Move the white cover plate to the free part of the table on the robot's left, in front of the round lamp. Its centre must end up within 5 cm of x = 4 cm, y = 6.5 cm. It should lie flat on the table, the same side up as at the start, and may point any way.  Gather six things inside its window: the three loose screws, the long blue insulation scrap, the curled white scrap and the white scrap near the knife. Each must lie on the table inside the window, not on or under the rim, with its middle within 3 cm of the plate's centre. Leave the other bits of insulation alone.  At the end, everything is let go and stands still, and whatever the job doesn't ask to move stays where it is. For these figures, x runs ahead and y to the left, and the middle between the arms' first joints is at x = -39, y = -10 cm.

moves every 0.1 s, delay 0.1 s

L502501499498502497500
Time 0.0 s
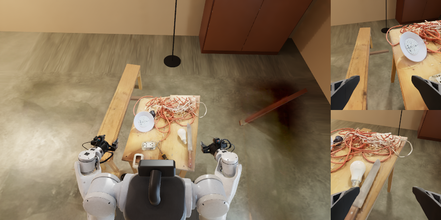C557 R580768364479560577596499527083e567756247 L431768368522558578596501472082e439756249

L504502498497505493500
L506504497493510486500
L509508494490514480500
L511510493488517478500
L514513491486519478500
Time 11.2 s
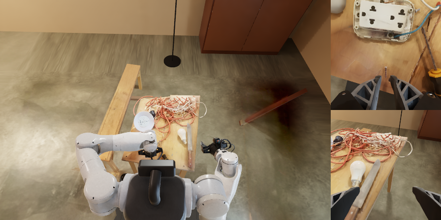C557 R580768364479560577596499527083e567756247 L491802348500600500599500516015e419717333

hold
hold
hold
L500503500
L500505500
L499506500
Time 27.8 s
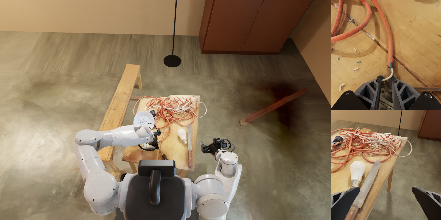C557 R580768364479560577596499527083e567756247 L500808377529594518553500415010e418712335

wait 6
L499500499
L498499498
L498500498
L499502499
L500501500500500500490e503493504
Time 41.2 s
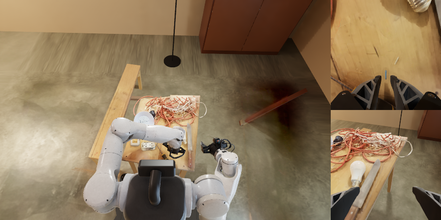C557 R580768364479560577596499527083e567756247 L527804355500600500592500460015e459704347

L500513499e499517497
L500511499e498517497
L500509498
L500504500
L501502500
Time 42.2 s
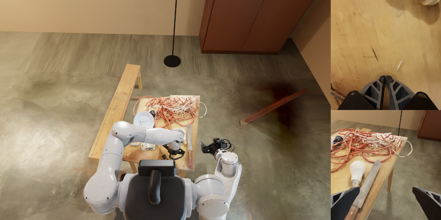C557 R580768364479560577596499527083e567756247 L527808355500600500592500460002e458709346

hold
L500492499
L500484500
L493476505501504500499
L485474508501509500499
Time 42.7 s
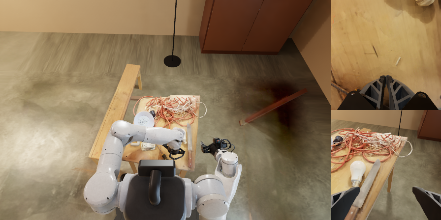C557 R580768364479560577596499527083e567756247 L526803355500600499591500457002e455707346

L470478513501516500499e466491500
L460484517500522500499e458493497
L453491518500523500499
L454492518501524499499
L452495518500524500499
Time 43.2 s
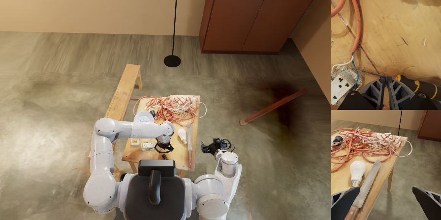C557 R580768364479560577596499527083e567756247 L505796363500600500568500426002e439700345

L453496518500524500499e475465495
L451498520501524500499
L447499521501527501499e482461493
L442502522500528501499e484464491
L439503522500529501499e488466491
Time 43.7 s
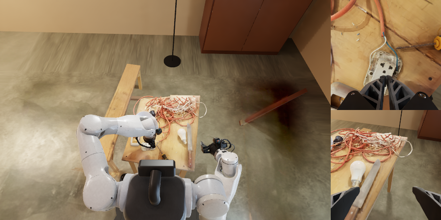C557 R580768364479560577596499527083e567756247 L485796372502600500532499405002e427688342

L440506522500527502499e490474492
L448508520501521502499
L470509513501513500499
L481508510501506500499
L493504506501503500499
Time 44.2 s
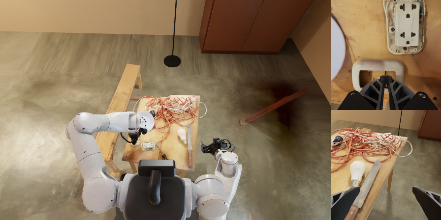C557 R580768364479560577596499527083e567756247 L464800380500600499499499400002e424680340

L498501503
L501500501
L502500502
L502500502
L501500502
L501500502
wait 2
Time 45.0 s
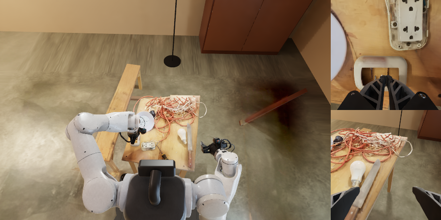C557 R580768364479560577596499527083e567756247 L463800380500600500499500400002e424681340

L501506500
L501512500
L501515499
L501513500
L500509500
L500506501
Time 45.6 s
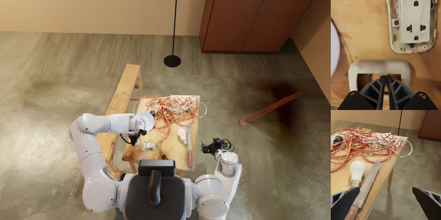C557 R580768364479560577596499527083e567756247 L463806380500600500499500400002e425684341

L500503501500500500514
L501502500500500500507
hold
hold
hold
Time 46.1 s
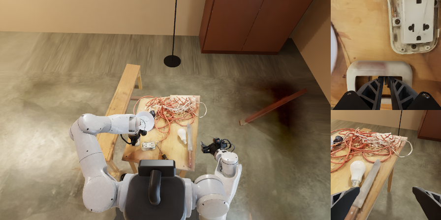C557 R580768364479560577596499527083e567756247 L463807380500600500499500400007e425685341

hold
L500491500
L500483500
L514477496500495500506
L529477491500491500506
L548481486500487499500
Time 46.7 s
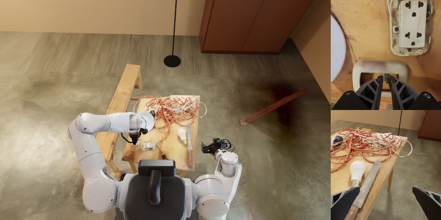C557 R580768364479560577596499527083e567756247 L469799379499600500506500400012e426684341

L557487483500484499500
L562493479499483499500
L561496480499483500500
L561499480499483500500
L561501483500483500500
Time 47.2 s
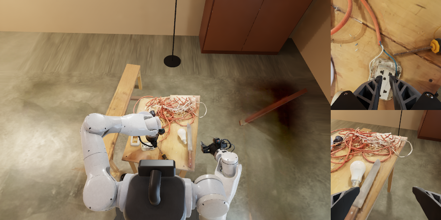C557 R580768364479560577596499527083e567756247 L499795369500600500538500407012e438690345

L559504484500483500500e553502509
L560506484500483500500e559497505
L552509488501484501500
L549512489501486501500
L533513492501490501500
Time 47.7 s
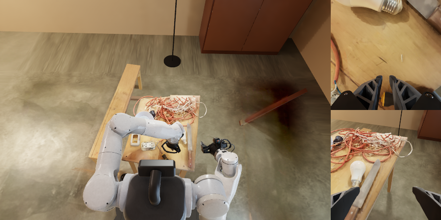C557 R580768364479560577596499527083e567756247 L529799360500600500563500423012e462693347

L521511496500494500500
L507507501
L501503500
L498501501
hold
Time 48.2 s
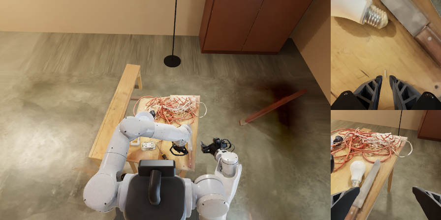C557 R580768364479560577596499527083e567756247 L534802359500600500567500426012e470697346

hold
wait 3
L500506500
L500512501
L500514500
L501513500
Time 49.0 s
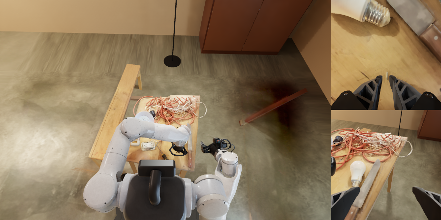C557 R580768364479560577596499527083e567756247 L534805359500600500567500426012e470699346

L501510500
L501507499
L501504500
L501503499
L501501500501500500488
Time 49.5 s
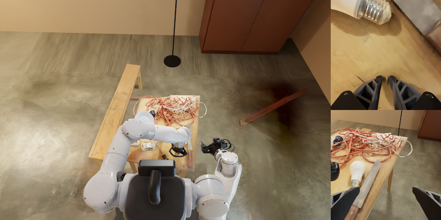C557 R580768364479560577596499527083e567756247 L534808359500600500567500426012e471701345

L501500499501500500488e504494500
Le503494500
hold
hold
hold
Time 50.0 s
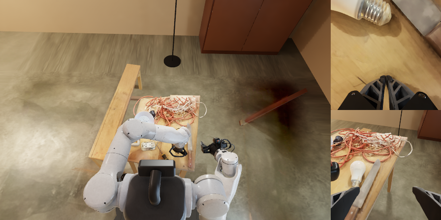C557 R580768364479560577596499527083e567756247 L534808359500600500568500426001e471699345

L500491499
L500482499
L489475505500504500499
L476473509500508500499
L458479515500513500499
L447485517500518499499
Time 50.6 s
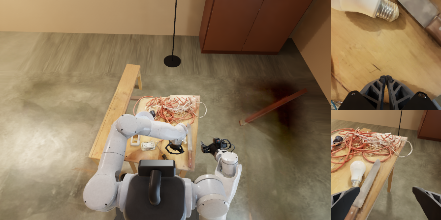C557 R580768364479560577596499527083e567756247 L524798363500600501558501419001e461691347

L440491518499518500499
L441493517499518500499e456481495
L441496518500518500499e464476493
L438498520501518500499
L438502519500517500499
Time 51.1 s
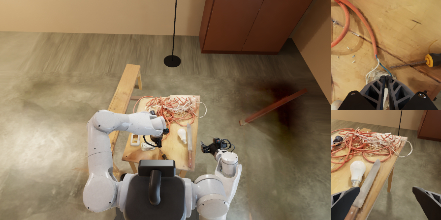C557 R580768364479560577596499527083e567756247 L493796374501600500527500404001e440683345

L438503519499517501499
L441506519500516501499
L444508520501514501499
L460509514500509500499
L475508510500505500499e490506497
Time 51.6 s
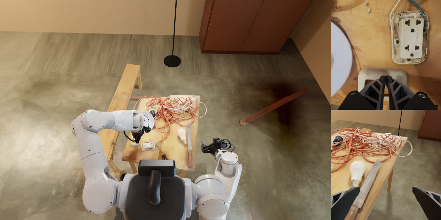C557 R580768364479560577596499527083e567756247 L466799382500600500500500400001e430678342

L490504505
L498502501
L502499502
L501499502
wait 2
L501506501
L501512500
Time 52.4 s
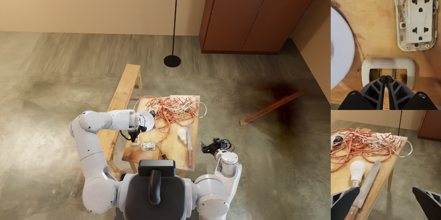C557 R580768364479560577596499527083e567756247 L463801384500600500499500400001e429680342

L501514499
L501513501
L501509501
L500506501
L500503501501500500514
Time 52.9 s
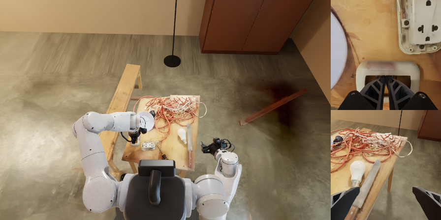C557 R580768364479560577596499527083e567756247 L464807383500600500499500400001e430683343

L500502501500500500508
hold
hold
hold
hold
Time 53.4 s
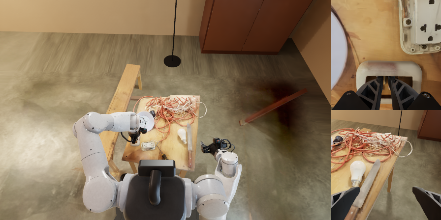C557 R580768364479560577596499527083e567756247 L464807384500600500499500400008e429682342

L501490500
L501481500
L490465497501500500540
L480455491500500500540
L478464491500500500540
L482479492500500500540e478488484
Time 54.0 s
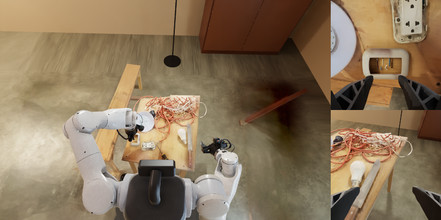C557 R580768364479560577596499527083e567756247 L458791382500600500498500400053e424674338

L489493493500500500529e485498491
L498497498500499500514
hold
hold
hold
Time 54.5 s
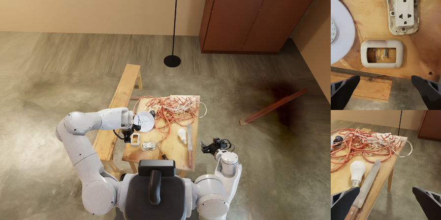C557 R580768364479560577596499527083e567756247 L456790380500600500498500400082e419671335

hold
hold
hold
hold
hold
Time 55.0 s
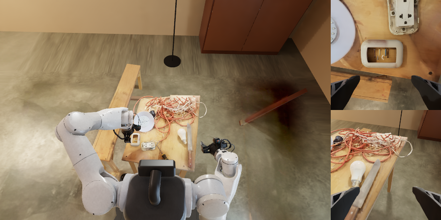C557 R580768364479560577596499527083e567756247 L455789380500600500499500400082e419671335

hold
hold
hold
hold
hold
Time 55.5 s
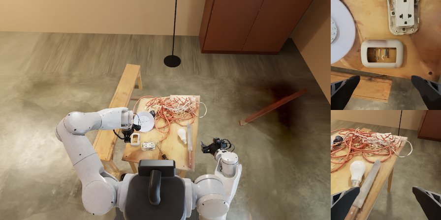C557 R580768364479560577596499527083e567756247 L455789380500600500499500400082e419671335

done
